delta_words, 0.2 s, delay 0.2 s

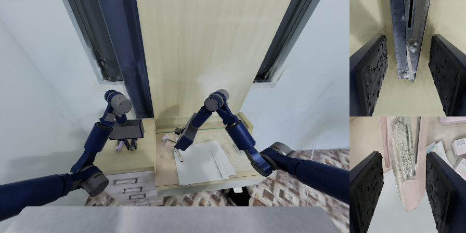R 22 511 365, -34 93 14, 40 1 92, 30. L -224 536 368, 0 100 0, 100 0 9, 30. Base. Camera 657, 0 66 75, 100 0 0

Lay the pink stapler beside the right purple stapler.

R close 11 L left 1 up 3 tipaway 0 open 5 B500500500
